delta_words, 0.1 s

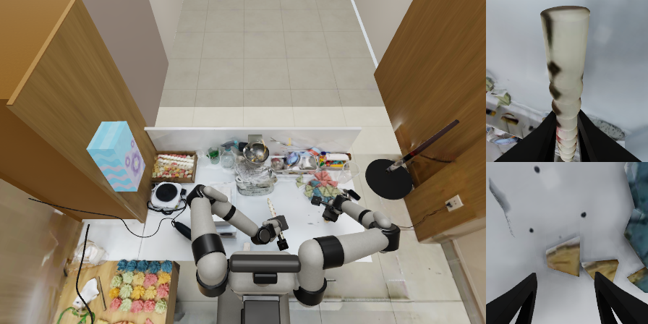R 424 1290 437, -1 100 0, 47 1 88, 50. L 147 1223 376, 16 89 42, -93 28 -25, 18. Camera 1346, -1 86 50, 100 1 0

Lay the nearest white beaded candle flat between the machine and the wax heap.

R right 0 open 1 L right 30 down 23 near 19 tipnear 1 cw 2 close 5
